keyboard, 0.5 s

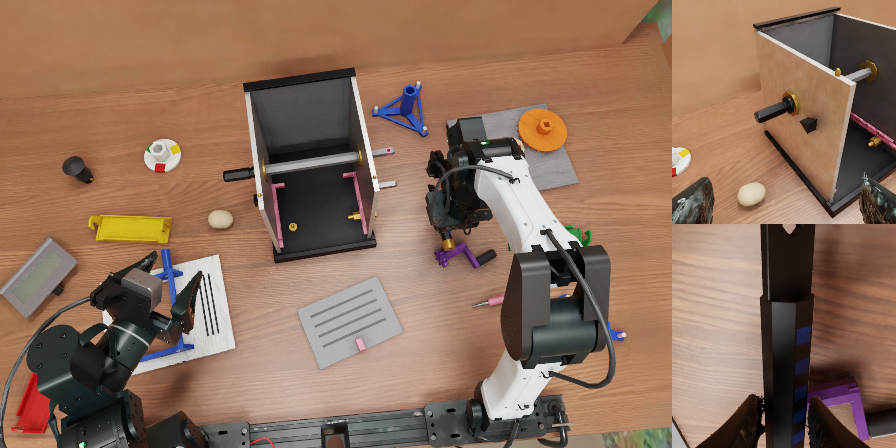R 194 866 308, -9 99 -4, 98 10 20, 19. L -235 675 174, 37 24 90, 92 4 -39, 69. Camera 947, -1 94 34, 100 1 0

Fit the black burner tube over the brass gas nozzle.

R> d14 r13 s58 i2 q5 l5 x19
